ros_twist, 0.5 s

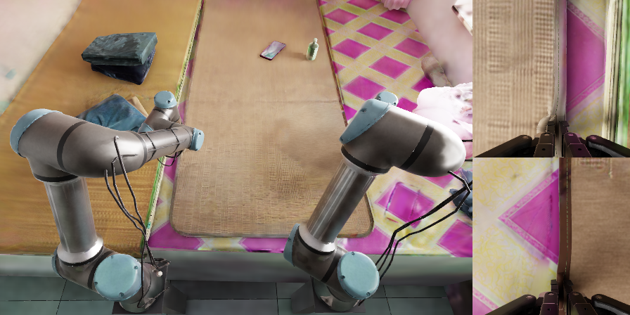R 556 -531 24, 1 -1 -100, 2 100 -1, 9. L 573 256 24, 1 0 -100, 2 100 0, 9. Camera -141 -6 1053, 54 1 -84, -1 -100 -1

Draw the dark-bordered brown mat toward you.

right_twist: {linear: {x: -0.038, y: 0.001, z: 0.012}, angular: {x: 0.00, y: 0.00, z: 0.00}}
right_gripper: {position: 0.000}
left_twist: {linear: {x: -0.037, y: 0.001, z: 0.012}, angular: {x: 0.00, y: 0.00, z: 0.00}}
left_gripper: {position: 0.000}
